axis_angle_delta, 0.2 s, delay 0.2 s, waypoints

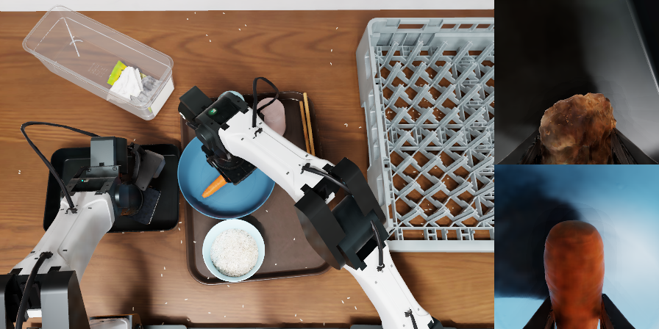R 339 70 28, -2 -1 -100, -75 -66 2, 25. L 274 247 32, 24 -9 -97, -35 -93 0, 36. Camera 49 30 889, 33 1 -94, 0 -100 -1

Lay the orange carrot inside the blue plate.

right position: 0.1 0.0 0.1; rotation: 0.36 -0.92 0.17 0.7; gripper: 4.4
left position: 0.1 -0.2 0.1; rotation: 0.30 -0.95 0.06 0.2; gripper: 7.6
